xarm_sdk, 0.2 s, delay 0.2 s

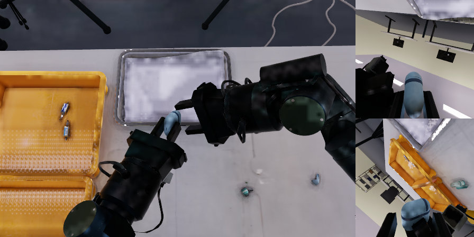R 382 -29 265, 14 79 -60, -69 -36 -63, 48. L 365 9 256, 87 -46 -17, 42 87 -25, 23. Camera 131 -6 860, 39 -1 -92, -1 -100 0
right.set_servo_cartesian([382.3, -29.3, 264.5, -133.6, 29.3, -35.0])
right.set_gripper_position(838)
left.set_servo_cartesian([364.9, 9.0, 256.2, -124.1, 72.6, -150.9])
left.set_gripper_position(401)

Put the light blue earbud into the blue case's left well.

right.set_servo_cartesian([382.2, -29.4, 264.9, -133.6, 29.3, -34.9])
right.set_gripper_position(850)
left.set_servo_cartesian([379.0, 24.1, 257.1, -160.7, 81.0, -184.7])
left.set_gripper_position(0)
